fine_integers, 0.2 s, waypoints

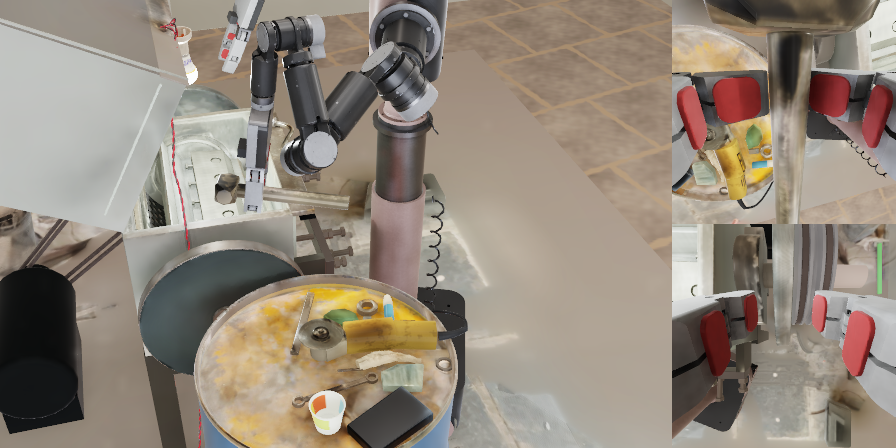R 570 -324 175, 38 14 -92, 35 -94 0, 62. L 301 525 272, 12 -3 -99, 5 -100 4, 0. Base. Head 14 58. Camera -61 1996 1378, 10 -79 -61, -99 -12 0
57000,-32354,17532,-29588,-5396,-6229,6236,30076,52543,27151,31004,791,1829,0,0,0,0,2463,10124

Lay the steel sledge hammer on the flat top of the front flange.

57002,-32347,17534,-29577,-5413,-6242,6229,30104,52353,27046,30990,714,1794,0,0,0,1,2440,10138
